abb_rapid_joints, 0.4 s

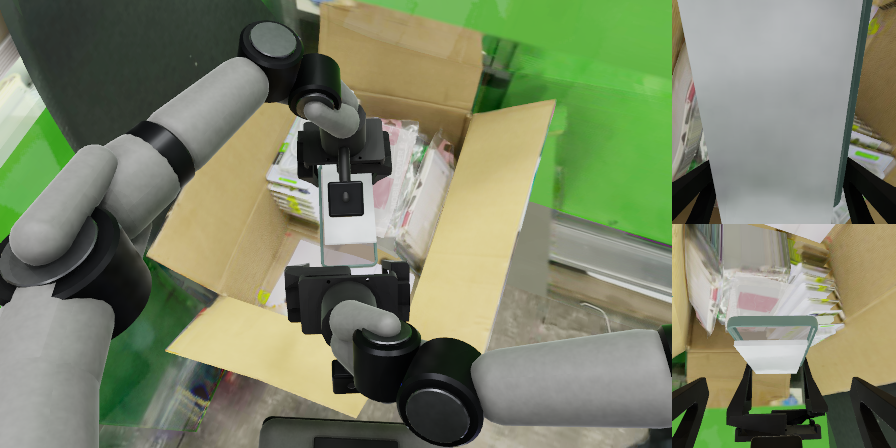R joints -88 38 -105 -134 -67 19 -67, 342 28 354, 67 7 -74, -9 100 1, 88. L joints -70 13 -65 -52 -26 -56 -72, 497 36 302, -7 -2 -100, -8 100 -1, 76. Camera 154 15 936, 39 4 -92, 5 -100 -3
T_ROB_R: MoveAbsJ [-88.1,38.4,-104.6,-134.5,-67.1,18.6,-66.6], vmax, fine, tool0;
T_ROB_R: g_MoveTo 88.4;
T_ROB_L: MoveAbsJ [-70.3,13.3,-64.9,-52.3,-25.8,-55.9,-71.9], vmax, fine, tool0;
T_ROB_L: g_MoveTo 76.2;

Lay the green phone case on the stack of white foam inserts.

T_ROB_R: MoveAbsJ [-88.4,38.8,-104.6,-134.5,-66.9,18.4,-67.1], vmax, fine, tool0;
T_ROB_R: g_MoveTo 89.6;
T_ROB_L: g_MoveTo 67.7;
